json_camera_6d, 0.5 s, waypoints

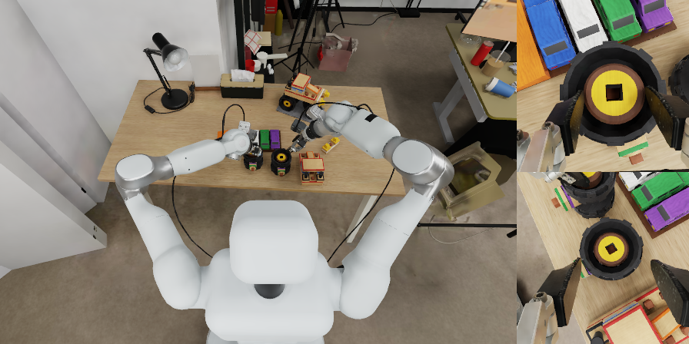R 134 -108 1254, -44 27 86, 48 -73 48, 60. L -27 -90 1348, 17 7 98, 95 26 -18, 51. Camera 1177, -1 -55 -84
{"right": {"position": [0.134, -0.108, 1.254], "rotation": [-0.758, -0.623, -0.194, 0.481, -0.734, 0.479], "gripper": 0.060}, "left": {"position": [-0.027, -0.090, 1.348], "rotation": [0.265, -0.964, 0.024, 0.949, 0.257, -0.182], "gripper": 0.051}}

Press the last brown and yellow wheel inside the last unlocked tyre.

{"right": {"position": [0.135, -0.108, 1.254], "rotation": [-0.757, -0.624, -0.195, 0.481, -0.733, 0.480], "gripper": 0.061}, "left": {"position": [-0.026, -0.088, 1.356], "rotation": [0.265, -0.964, 0.026, 0.949, 0.256, -0.183], "gripper": 0.038}}
